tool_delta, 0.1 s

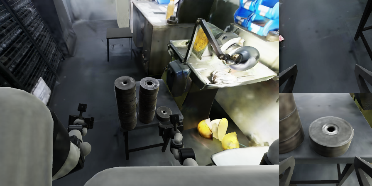R 188 675 460, -19 37 91, 98 0 20, 88. L -316 724 505, -12 66 74, 98 18 0, 89. Base. Camera 723, 3 69 72, 100 -4 0

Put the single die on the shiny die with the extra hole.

R492505504500499500502 L500500500
